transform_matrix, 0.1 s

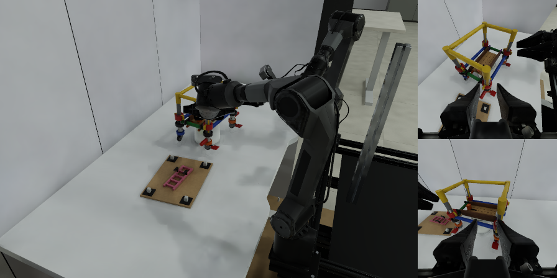R 268 -110 166, 93 20 -31, 20 -98 -4, 39. L 314 64 179, 31 -71 -64, -91 -40 0, 34. Camera -31 842 643, 34 -77 -55, -91 -41 0
right matrix: 0.313 0.197 0.929 0.268 0.021 -0.979 0.201 -0.110 0.950 -0.043 -0.310 0.166; gripper: 0.039
left matrix: 0.261 -0.915 0.308 0.314 -0.583 -0.404 -0.705 0.064 0.770 0.005 -0.639 0.179; gripper: 0.034

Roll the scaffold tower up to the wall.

right matrix: 0.344 0.162 0.925 0.268 0.043 -0.987 0.157 -0.133 0.938 -0.014 -0.346 0.158
left gripper: 0.035
